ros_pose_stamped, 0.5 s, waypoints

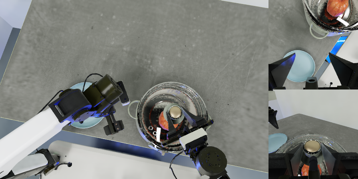R 260 -118 213, 78 54 -32, 57 -82 1, 45. L 237 83 181, 13 -20 -97, -85 -53 -1, 88. Camera 168 -6 813, 23 5 -97, 19 -98 0
right_pose: {position: {x: 0.2605, y: -0.1181, z: 0.2127}, orientation: {x: -0.776, y: -0.245, z: -0.556, w: 0.170}}
right_gripper: {position: 0.0450}
left_pose: {position: {x: 0.2374, y: 0.0829, z: 0.1811}, orientation: {x: 0.869, y: -0.481, z: 0.107, w: 0.055}}
left_gripper: {position: 0.0876}

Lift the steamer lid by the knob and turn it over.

right_pose: {position: {x: 0.2624, y: -0.1167, z: 0.2413}, orientation: {x: -0.760, y: -0.234, z: -0.579, w: 0.180}}
right_gripper: {position: 0.0000}
left_pose: {position: {x: 0.2373, y: 0.0831, z: 0.1810}, orientation: {x: 0.871, y: -0.477, z: 0.106, w: 0.054}}
